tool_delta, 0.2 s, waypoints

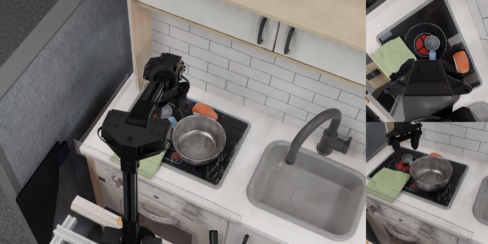R -17 1036 727, -3 100 5, 84 0 55, 47. Camera 1190, 1 83 55, 100 -2 0

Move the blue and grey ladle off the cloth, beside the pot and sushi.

R502501501500500499501
